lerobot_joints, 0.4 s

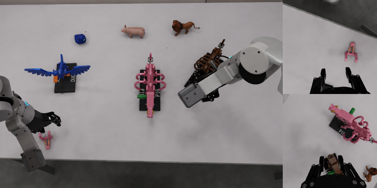R joints 115 47 -125 -98 28 -1 53, 459 -160 179, 11 36 -93, 79 53 30, 32. L joints -78 72 86 -103 10 -33 -76, 393 278 95, 8 -11 -99, -34 93 -13, 46. Camera 156 -5 848, 41 0 -91, -3 -100 -1
{"right_j1.pos": 115.2, "right_j2.pos": 47.2, "right_j3.pos": -125.5, "right_j4.pos": -98.0, "right_j5.pos": 27.9, "right_j6.pos": -1.3, "right_j7.pos": 52.8, "right_grip.pos": 44, "left_j1.pos": -78.0, "left_j2.pos": 71.6, "left_j3.pos": 86.0, "left_j4.pos": -102.6, "left_j5.pos": 9.8, "left_j6.pos": -32.7, "left_j7.pos": -76.0, "left_grip.pos": 64}

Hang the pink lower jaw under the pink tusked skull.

{"right_j1.pos": 115.2, "right_j2.pos": 47.3, "right_j3.pos": -125.7, "right_j4.pos": -97.7, "right_j5.pos": 27.6, "right_j6.pos": -1.1, "right_j7.pos": 53.2, "right_grip.pos": 45, "left_j1.pos": -75.4, "left_j2.pos": 76.9, "left_j3.pos": 89.3, "left_j4.pos": -110.0, "left_j5.pos": 25.7, "left_j6.pos": -35.6, "left_j7.pos": -71.0, "left_grip.pos": 65}
